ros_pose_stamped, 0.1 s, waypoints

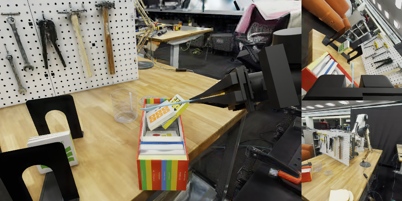R 329 211 179, 67 72 -18, 53 -30 79, 2. Camera 117 524 383, 66 -58 -48, -67 -74 -3
pose: {position: {x: 0.3294, y: 0.2106, z: 0.1786}, orientation: {x: 0.487, y: 0.592, z: 0.641, w: 0.036}}
gripper: {position: 0.0024}

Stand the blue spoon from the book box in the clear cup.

pose: {position: {x: 0.3297, y: 0.2060, z: 0.2274}, orientation: {x: 0.469, y: 0.578, z: 0.668, w: 0.023}}
gripper: {position: 0.0000}
